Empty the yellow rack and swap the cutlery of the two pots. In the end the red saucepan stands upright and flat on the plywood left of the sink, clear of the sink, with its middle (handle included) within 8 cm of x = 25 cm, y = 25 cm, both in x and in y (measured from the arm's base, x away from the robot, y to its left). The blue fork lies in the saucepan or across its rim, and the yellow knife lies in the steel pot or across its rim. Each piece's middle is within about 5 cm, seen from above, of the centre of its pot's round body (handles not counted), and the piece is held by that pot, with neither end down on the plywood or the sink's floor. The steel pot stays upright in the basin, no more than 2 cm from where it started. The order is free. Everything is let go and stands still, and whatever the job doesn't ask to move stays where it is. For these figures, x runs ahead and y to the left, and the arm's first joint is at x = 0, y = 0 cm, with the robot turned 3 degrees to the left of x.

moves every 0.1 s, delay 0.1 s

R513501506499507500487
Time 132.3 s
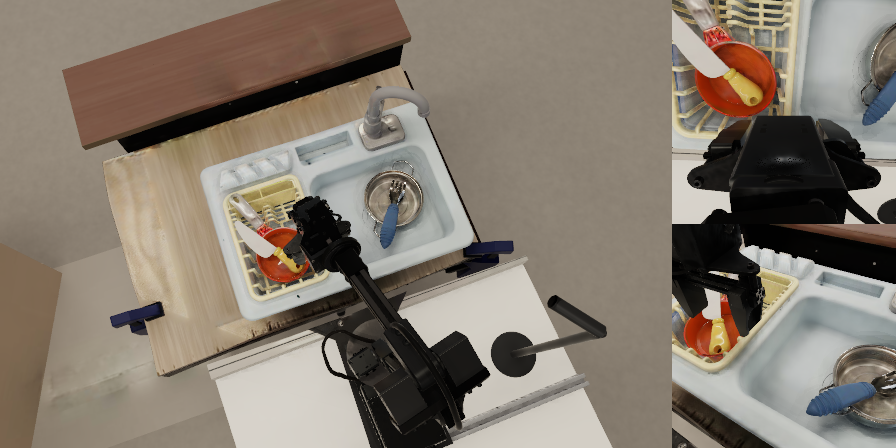C574 R494724304501600501408501460056

R528504512497515500488
R523504510498513500493
R521504508497514500500
R525504511496517500500
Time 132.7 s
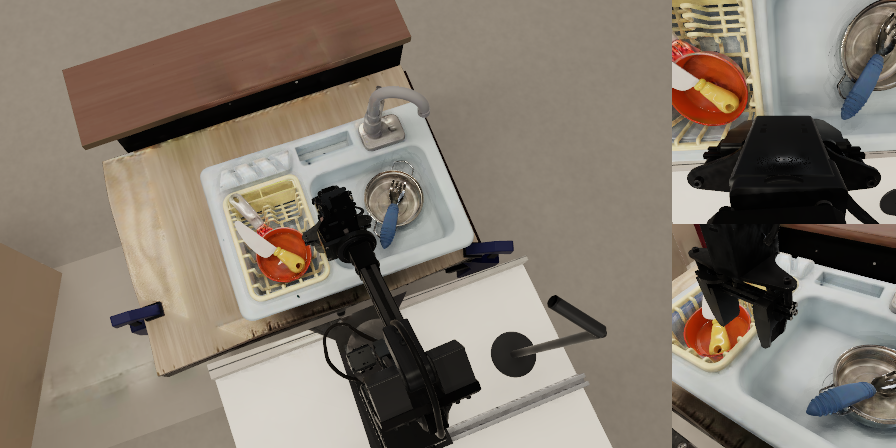C574 R501724307501600499404500472045

R530504513495522500500
R529504513495522500500
R529506512495521500500
R527507510496519500500
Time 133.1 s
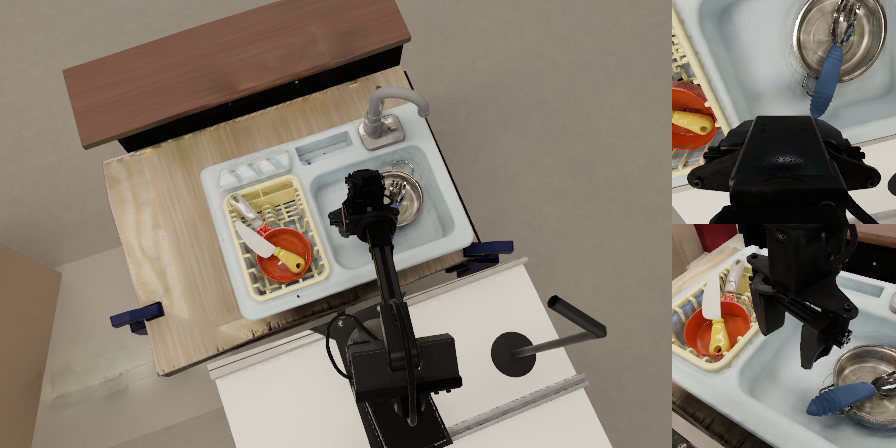C574 R512725312500600494400500497045

R519507506496514501500
R512510505498510501500
R509513504499508500500
R508513503499506500500
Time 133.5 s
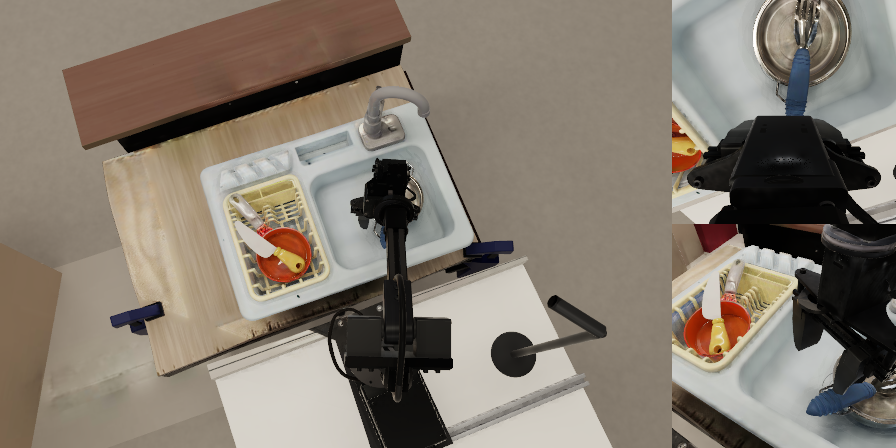C574 R518728315498600490401500513045

R507511502499506500500
R506510501499505500500
R505509501499505500500
R505509501499505500500
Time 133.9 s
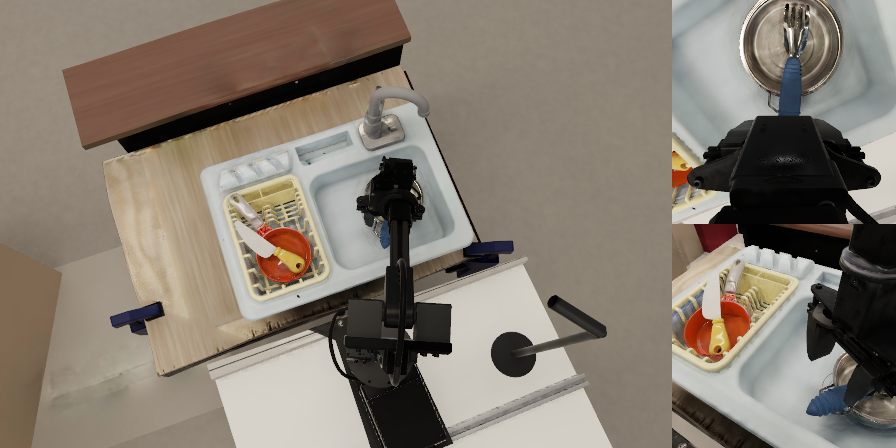C574 R520731316498599490401500516045

R504509502500505500500
R505509502500505500500
R503506500499504501500
R502504499499503501500
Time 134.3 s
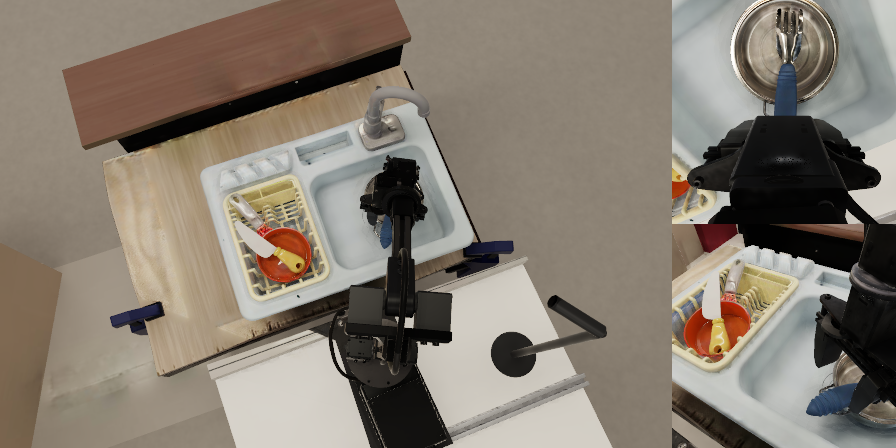C574 R521733317498599489402500519045

R501502499
R501502499
R502502499
R502502499
hold
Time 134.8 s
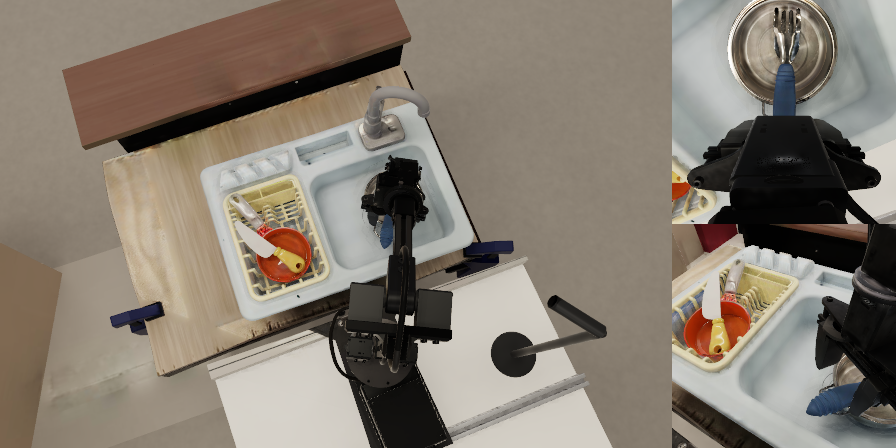C574 R522734317497599489402500521045

hold
hold
R500506499
R500512499
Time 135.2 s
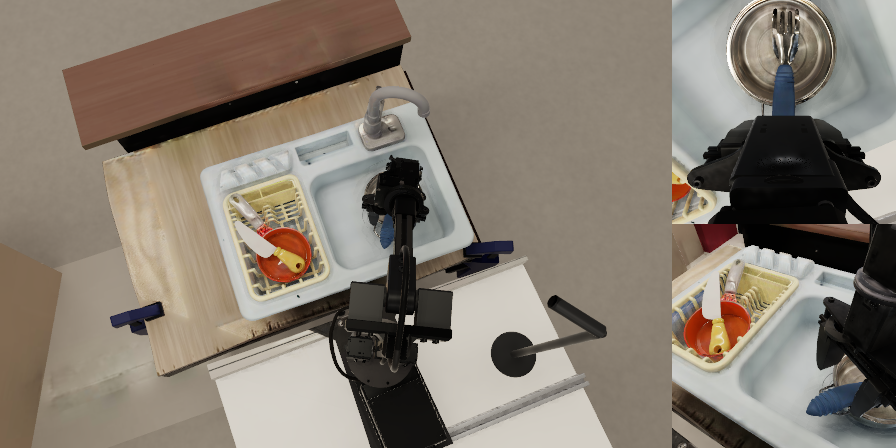C574 R522734317497599490402499521045

R499513497
R500507498
R499505498
R499506498
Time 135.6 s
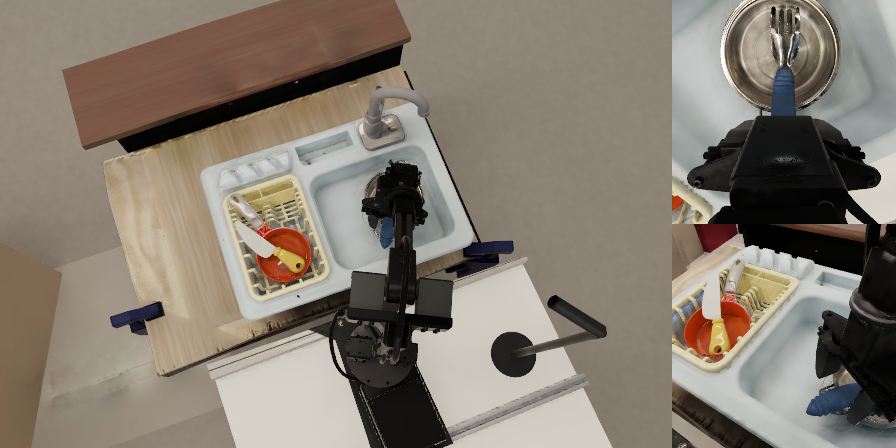C574 R522738317497599490402499522045

R500508497
R500508498
R499508498
R499505498
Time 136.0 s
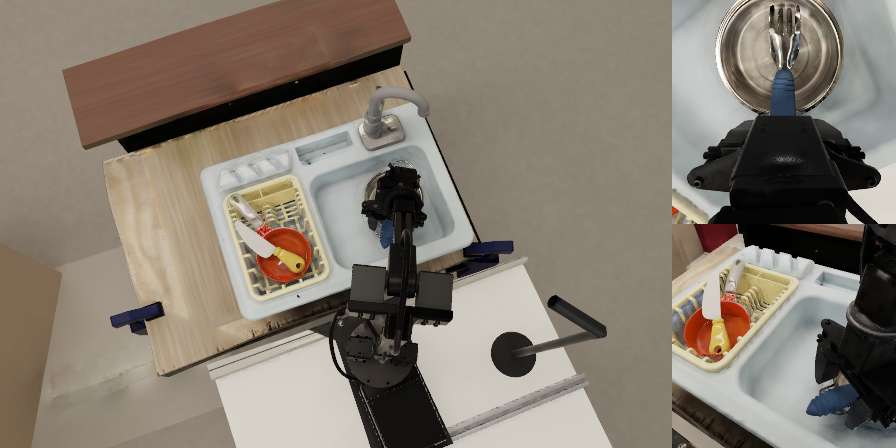C574 R522741317497599490402500522045

R499503498
hold
hold
hold
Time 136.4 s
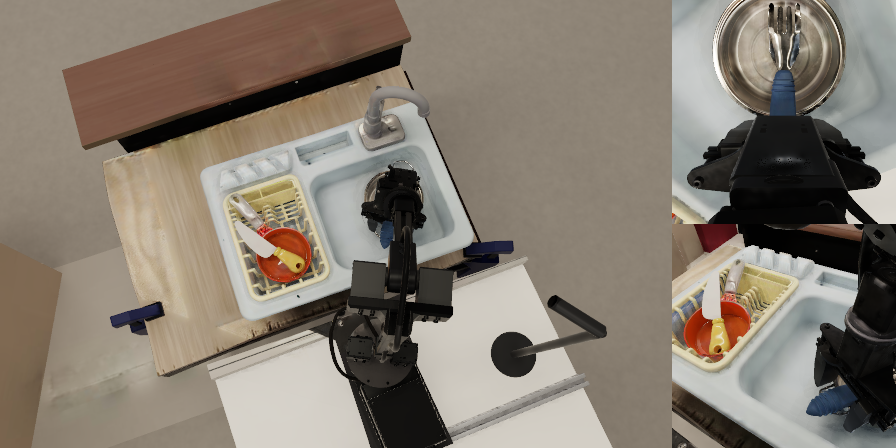C574 R522742317497599489402500522045

hold
R500500499500500500460
R500500500501500499460
R500500500500500499469
R500499501500500500478
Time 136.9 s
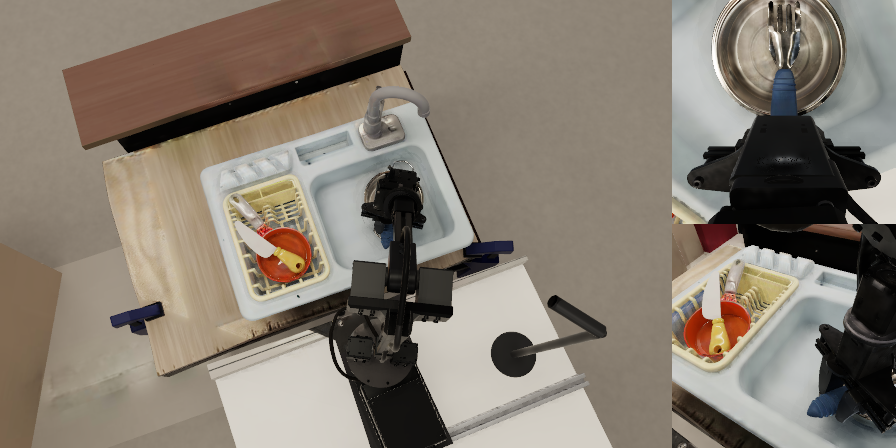C574 R522742316497599489402500522022

R501499500501501500478
R500500500500500500478
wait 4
R499481501
R499463503
R486454507503495500490
R473453511505491500490
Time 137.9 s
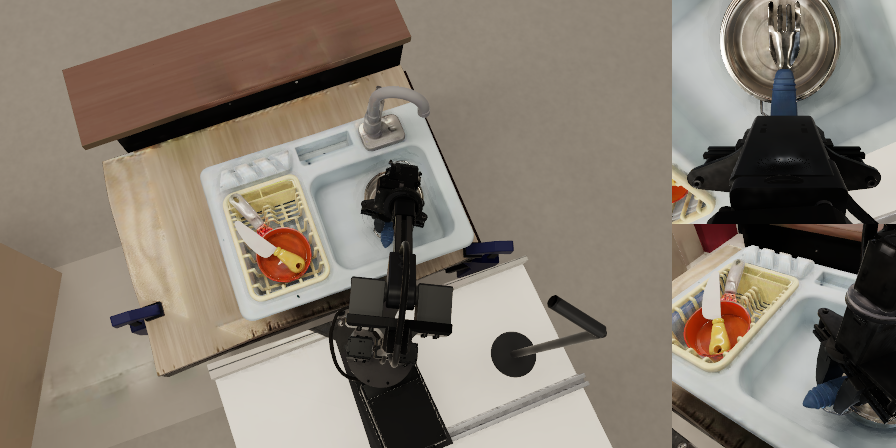C574 R521734316496599488403499523022

R464470509504488500490
R462486509505488501490
R462494506503488501490
R475495505502492501490
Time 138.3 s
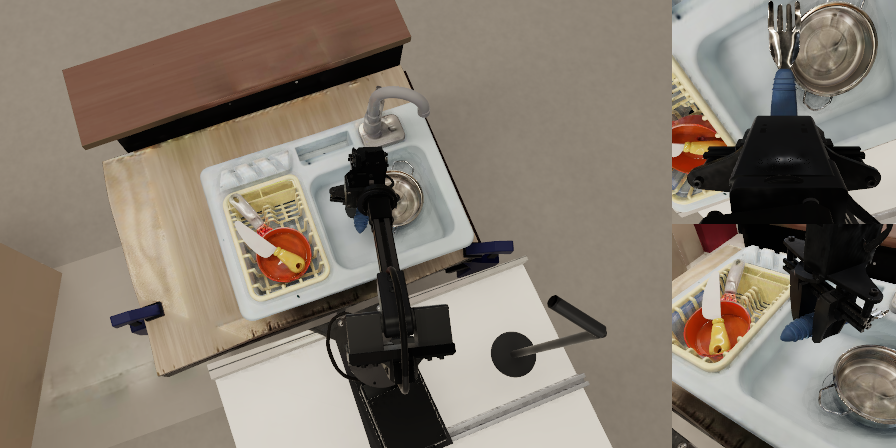C574 R508724319498600493400498508022

R475497505502492501490
R468500506502490501490
R461500507503487501490
R474500505502492501490
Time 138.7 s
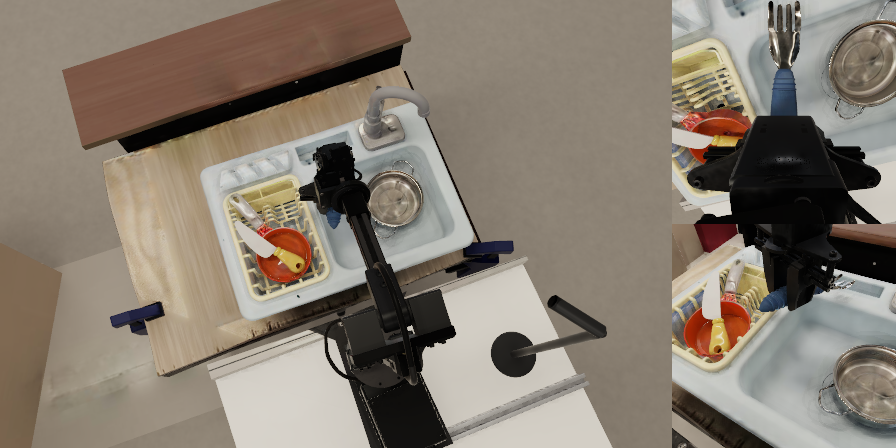C574 R495724321497600495400497493022

R474500505502492501490
R467500506503489502490
R461500506504486502490
R461500506504486501490
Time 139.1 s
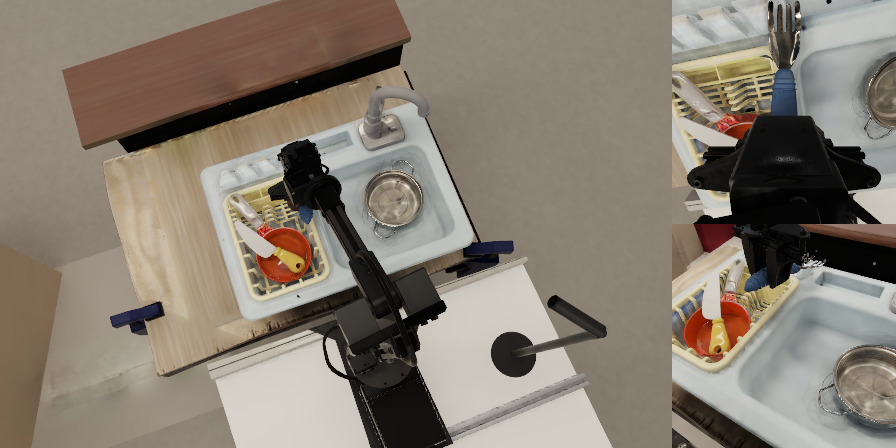C574 R486724322497600498402496482022

R461500507504486501490
R463501506503487501490
R464501507503487501490
R462501507504486502490
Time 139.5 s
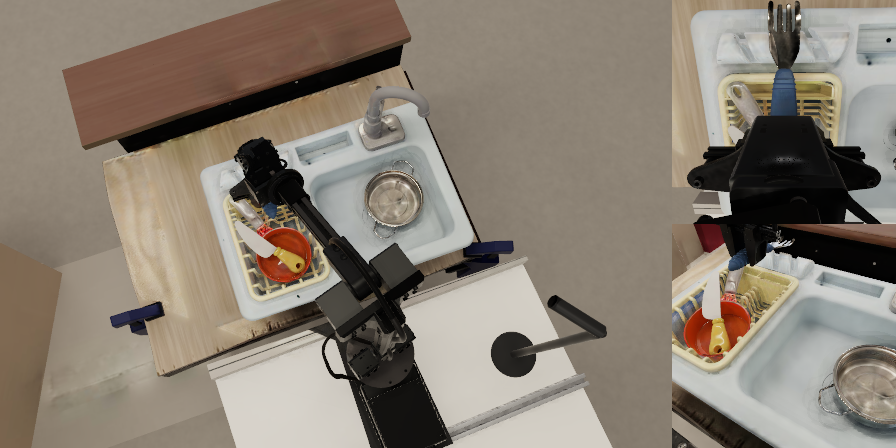C574 R470724325494600501407495465022

R463501506504486502490
R463501506504486501490
R462500507504486501490
R462501506504486500490
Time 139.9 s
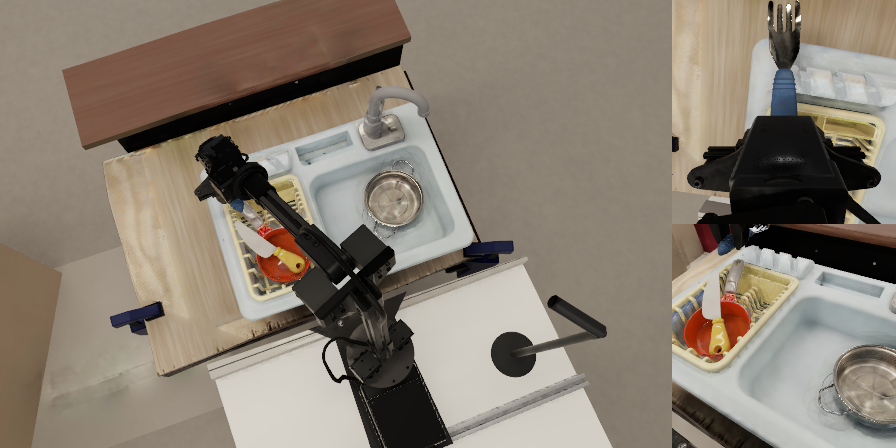C574 R455725327490599505414494449022

R462501506504486500490
R462502506504486501490
R462503505504486500490
R476502503502491499490
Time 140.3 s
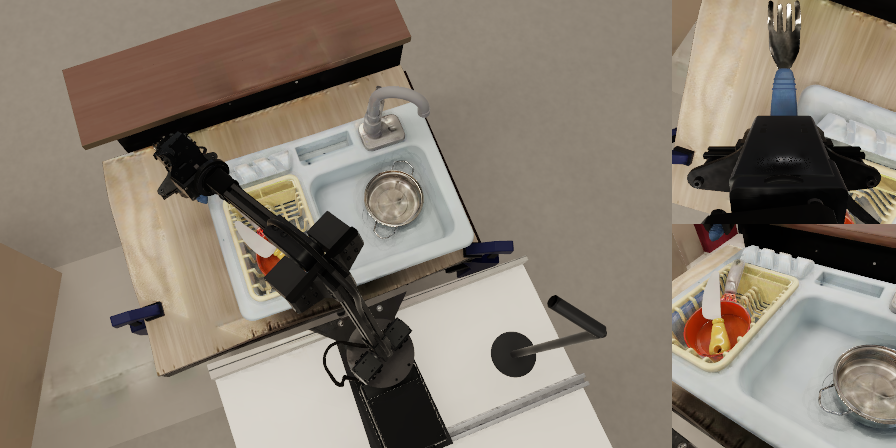C574 R442725330487599508423495436022

R480511502502492499490
R477518504503490500490
R471524504503488500490
R480516502502492500490
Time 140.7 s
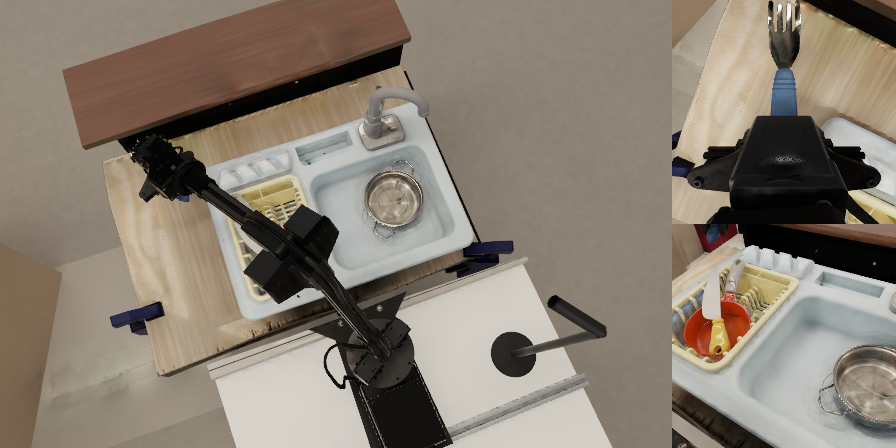C574 R433730331486599509431497427022

R489520501502494500490
R492528503503493501490
R492533503503492500490
R495526500501494499490
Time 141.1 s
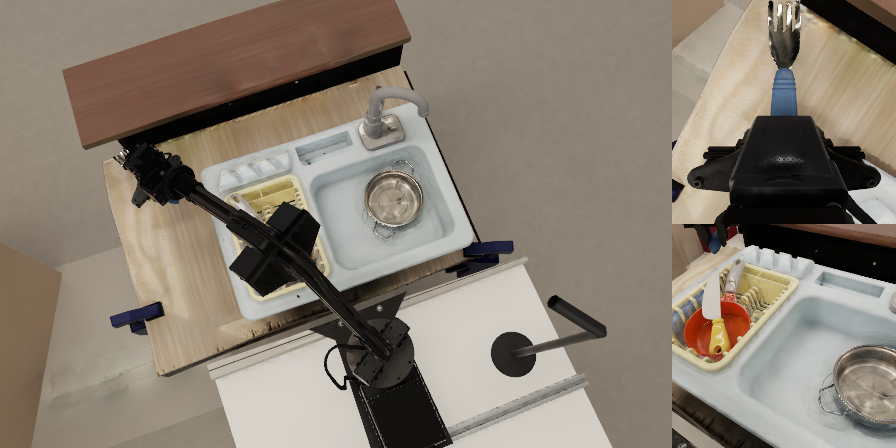C574 R427741333483598511439498421022

R497521499500496499490
R497519500
R496518500
R497516499
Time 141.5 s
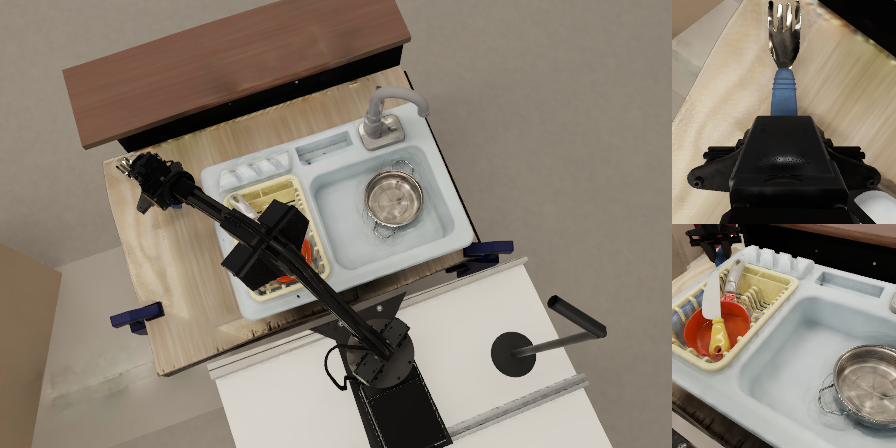C574 R427749333484598511441499419022

R497512499
R498510499
R497509500
R497508500
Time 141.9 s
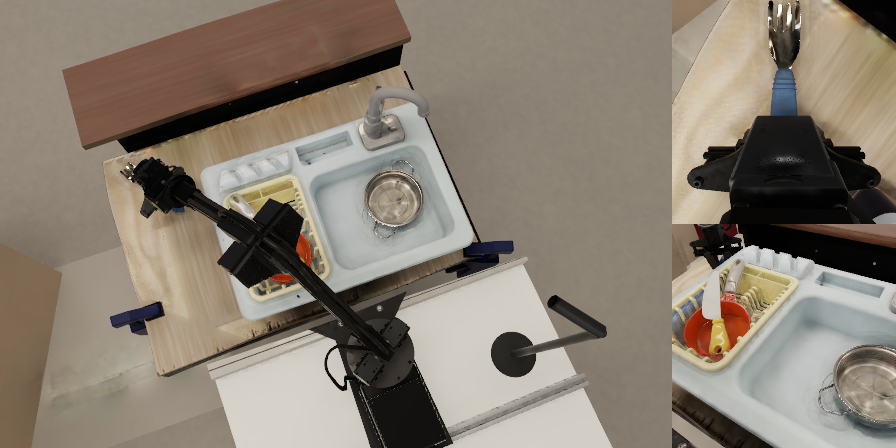C574 R426752333484598510441499419022

R497508499
R496507499
R497505500
R497501500
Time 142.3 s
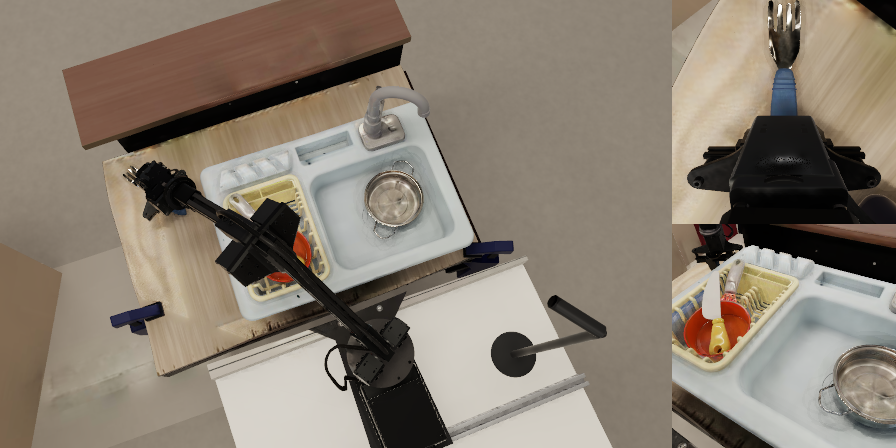C574 R426755333484598510441499419022

R498500499
R498500499
R497501499
hold
hold
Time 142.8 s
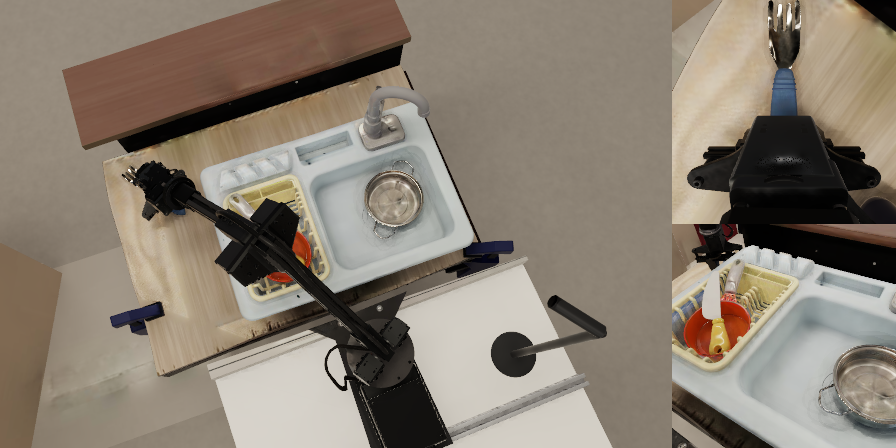C574 R426755333484598510441499419022

hold
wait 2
R500500500501500500518
R500500500500500499518
R501500500500500499515
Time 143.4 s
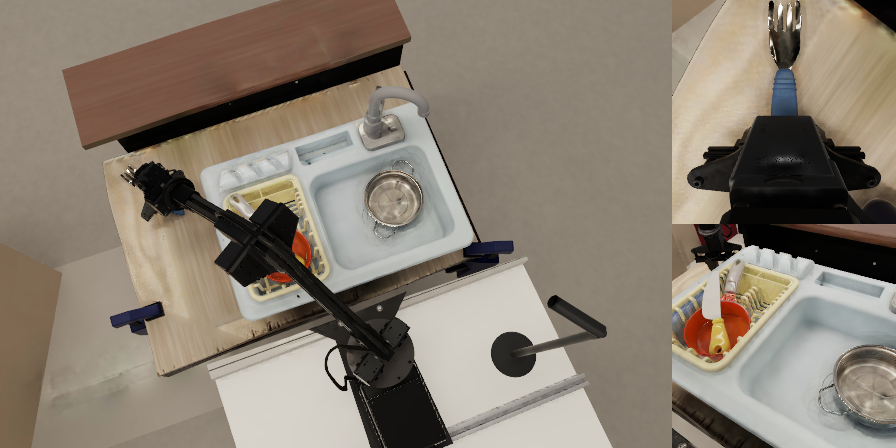C574 R425756332484598511442499419037

hold
R501499501
R501499501
hold
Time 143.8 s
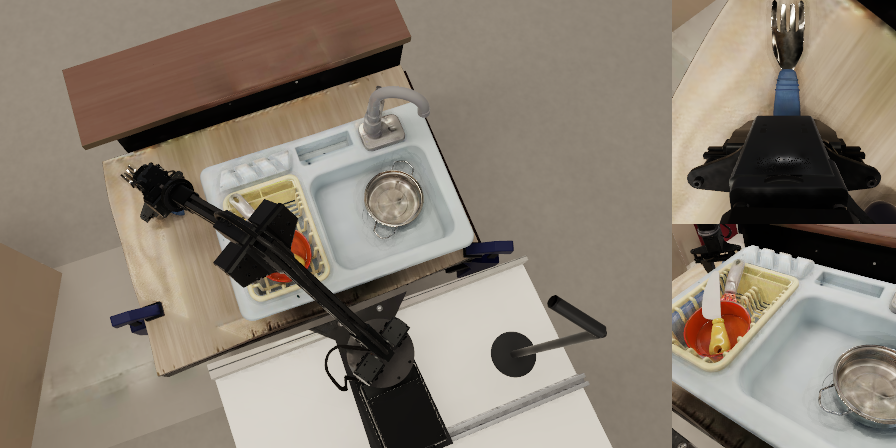C574 R425756332484598511442499418038

R500483501
R500468501
R501453500
R500442501502500502500
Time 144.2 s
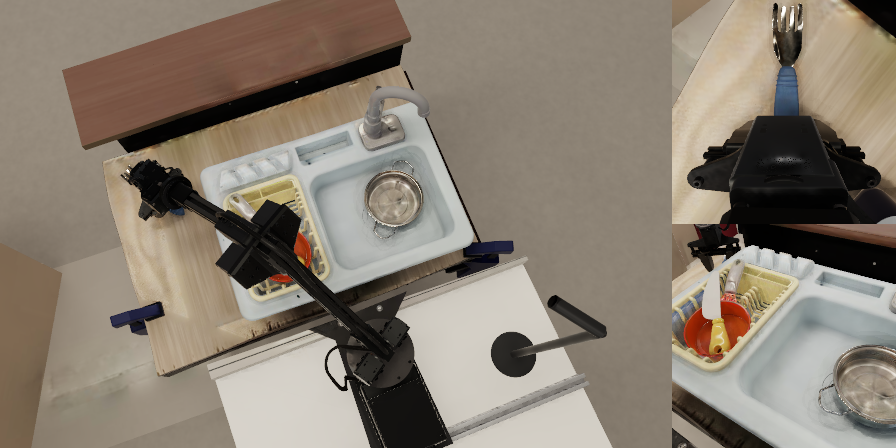C574 R426750332485598510443500418038

R510445495502499503500
R520450491502499503500
R529466485
R533482483500499501500
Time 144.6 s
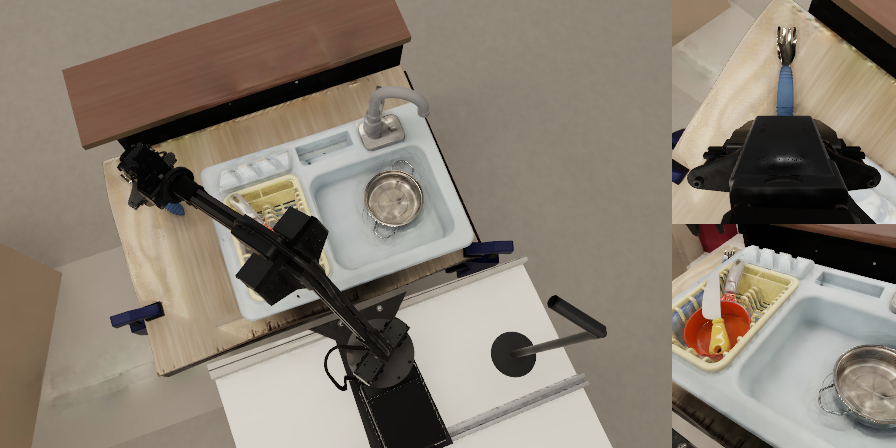C574 R429729329481597513444500417038

R532490483
R532493484500499502500
R534497485
R533499484500500502500
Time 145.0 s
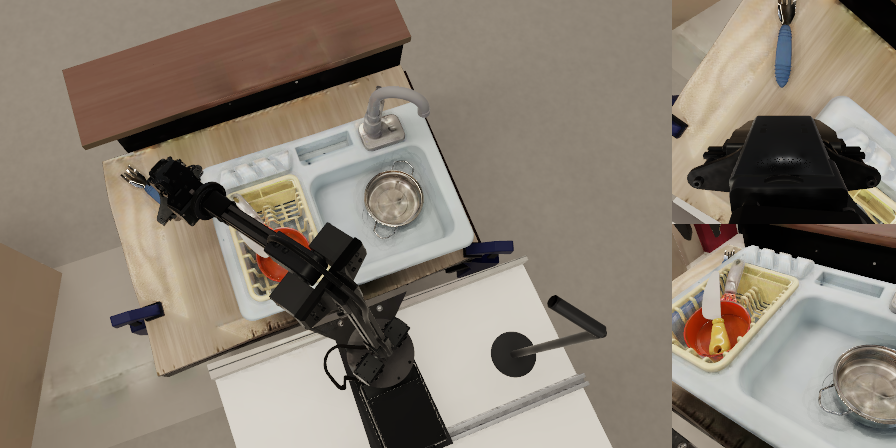C574 R444726321482598512447501415038

R533498484
R533498483500500502500
R532498483501500503500
R533499484
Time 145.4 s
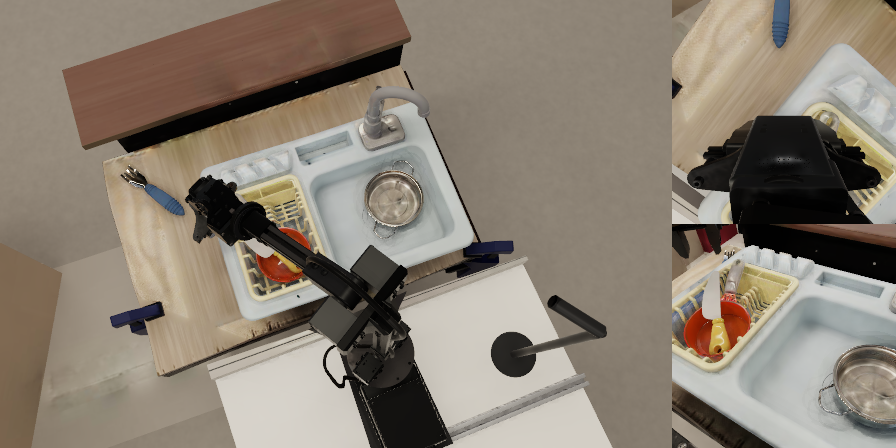C574 R455726315481597513448501414038

R534499484500500502500
R533499484500500502500
R532500483501501503500
R531501484501501503500
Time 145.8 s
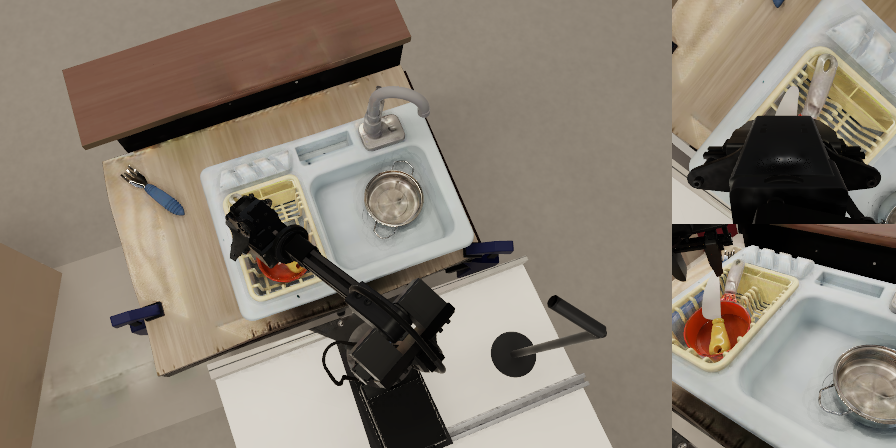C574 R470726308479597513450501413038

R528502486
R519502491
R512507494
R508512496
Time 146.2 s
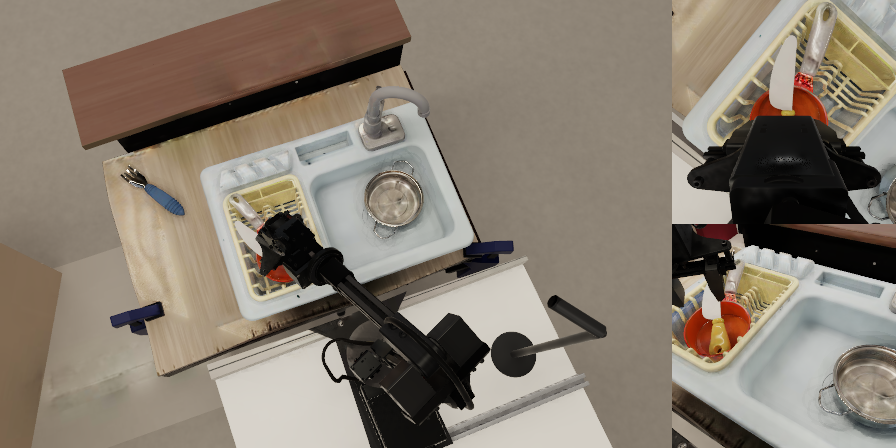C574 R478727304478596514450501413038

R507513496
R506511497
R505510497500500501500
R504508497
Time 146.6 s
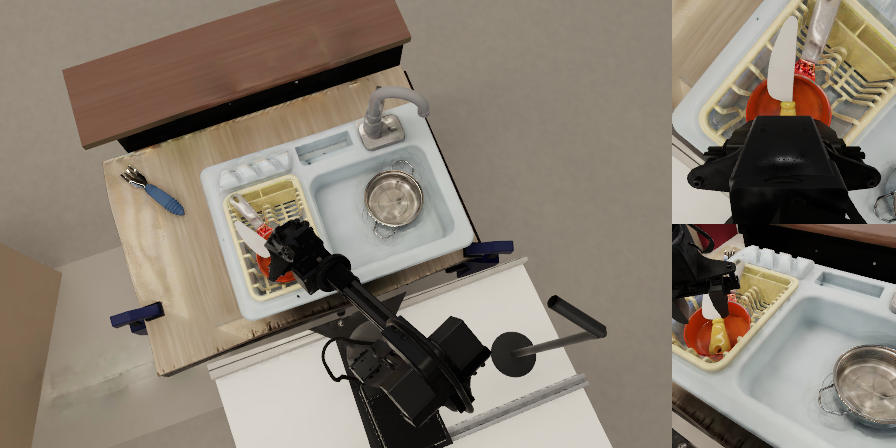C574 R481731303477596515451502413038

R504508498
R504508498
R504508498
R503506498
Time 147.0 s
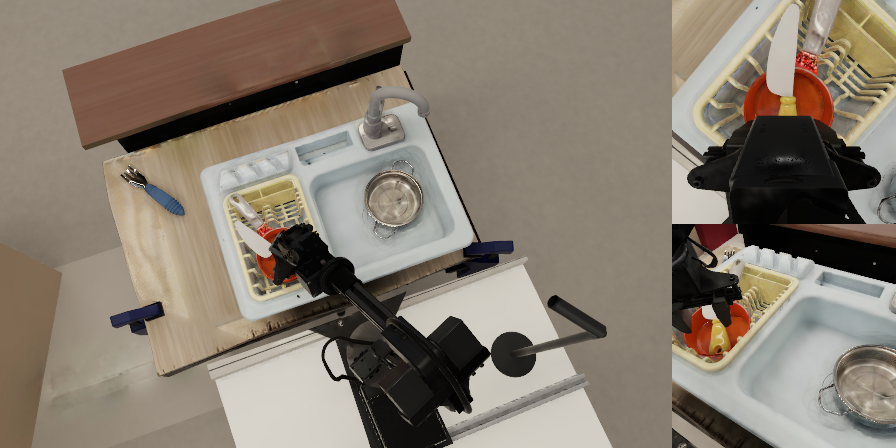C574 R482734302476596515451502413038

R502503499
R501502499
R501502500
hold
hold
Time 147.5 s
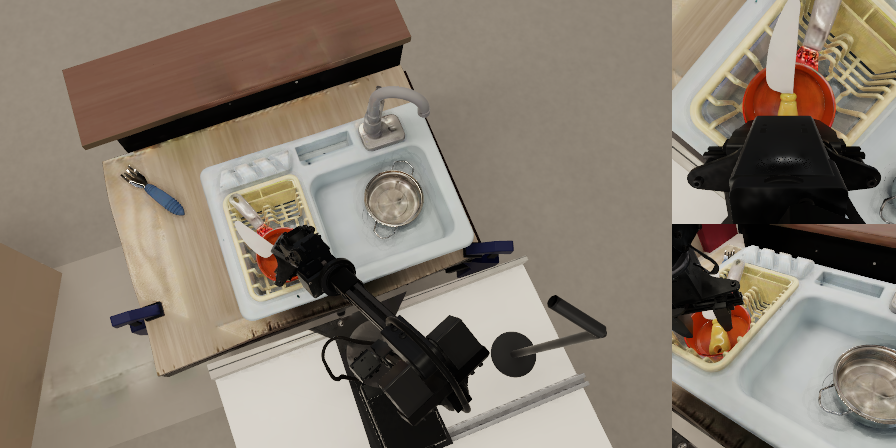C574 R482734302476596515451501413038

hold
hold
hold
R499507500
R498512501
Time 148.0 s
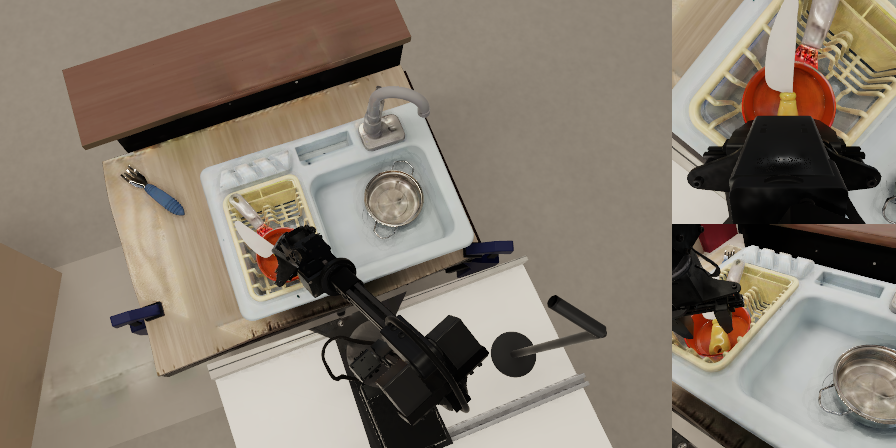C574 R482735302476596515450501413038

R498513501
R498507500
R499506500
R498506500
